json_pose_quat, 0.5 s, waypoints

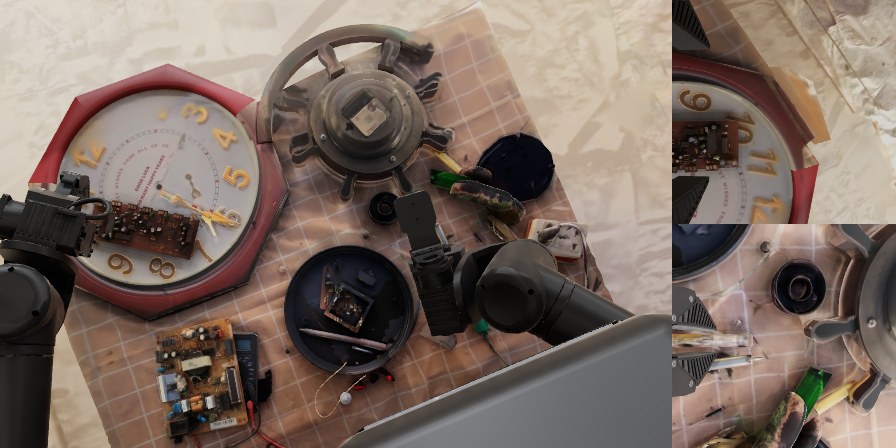R 226 -163 29, 24 -20 -95, -11 -98 18, 21. L 453 344 125, 14 20 -97, 82 -57 0, 108. Camera 166 37 992, 17 -7 -98, -38 -92 0
{"right": {"position": [0.226, -0.163, 0.029], "rotation": [0.095, 0.987, -0.046, 0.124], "gripper": 0.021}, "left": {"position": [0.453, 0.344, 0.125], "rotation": [0.059, -0.879, -0.460, -0.111], "gripper": 0.108}}

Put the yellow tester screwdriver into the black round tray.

{"right": {"position": [0.226, -0.162, 0.019], "rotation": [0.092, 0.987, -0.044, 0.124], "gripper": 0.000}, "left": {"rotation": [0.059, -0.879, -0.460, -0.110]}}
